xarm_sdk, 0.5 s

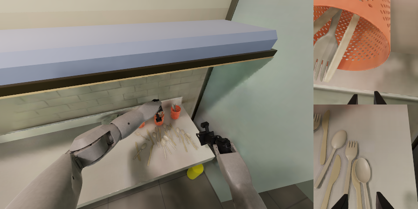R 568 -238 159, 72 24 -65, 32 -95 1, 25. L 796 71 155, 53 3 -84, -26 96 -13, 14. Base. Camera 157 61 849, 72 0 -70, 0 -100 0
right.set_servo_cartesian([567.8, -237.7, 159.0, 179.2, -49.7, 19.2])
right.set_gripper_position(232)
left.set_servo_cartesian([795.9, 70.5, 155.3, -171.0, 31.2, -159.8])
left.set_gripper_position(132)
base.move(0.0, 0.0, 0.0)

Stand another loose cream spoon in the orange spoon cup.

right.set_servo_cartesian([561.9, -199.3, 156.8, 182.1, -49.8, 17.3])
right.set_gripper_position(235)
left.set_servo_cartesian([761.4, 84.6, 177.0, -163.8, 30.1, -148.4])
left.set_gripper_position(150)
base.move(0.0, 0.0, -0.1)
